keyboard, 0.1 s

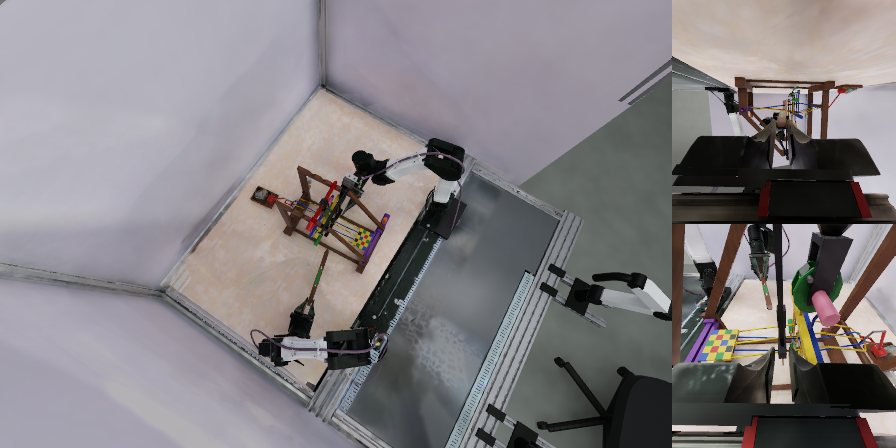R 25 1141 388, -53 7 -85, -85 -2 53, 21. L -89 1184 50, 21 70 68, -95 -1 31, 16. Camera 1298, 1 96 28, 100 -1 0

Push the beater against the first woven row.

R> f1 x3 L> x16
